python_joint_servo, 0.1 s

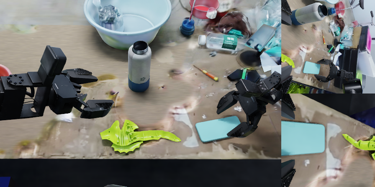R joints 64 -130 -35 -64 -62 -25 74, 497 -303 27, -12 57 -81, 98 21 0, 82. L joints -73 57 -30 -119 104 70 4, 457 77 277, 47 -75 -47, -85 -53 0, 82. Camera 1 7 863, 60 -3 -80, -1 -100 3
right.servo_j([1.116, -2.268, -0.606, -1.116, -1.077, -0.441, 1.283])
right.gripper.move(0.082)
left.servo_j([-1.281, 0.991, -0.524, -2.078, 1.811, 1.215, 0.063])
left.gripper.move(0.082)

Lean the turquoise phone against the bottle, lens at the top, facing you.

right.servo_j([1.125, -2.270, -0.608, -1.112, -1.074, -0.445, 1.279])
